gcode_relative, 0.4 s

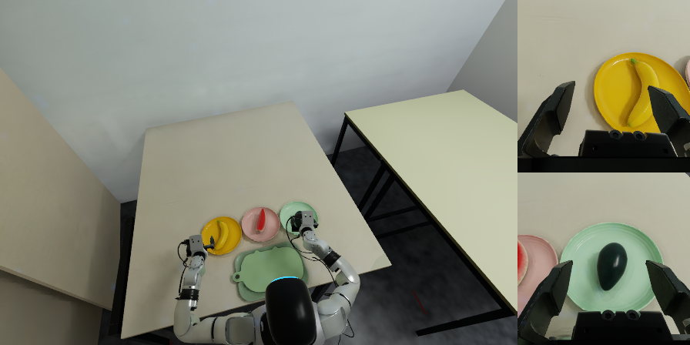R 433 -155 115, 89 -3 -46, -6 -100 -5, 81. L 367 308 125, 90 6 -43, 7 -100 0, 81. Camera -94 65 1091, 65 -3 -76, -8 -100 -3

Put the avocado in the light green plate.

T1 G91 G1 X-0.6 Y-0.3 Z-0.4 A0.0 B0.0 C0.0 S81.8
T2 G91 G1 X0.0 Y0.0 Z0.0 A0.0 B0.0 C0.0 S81.6
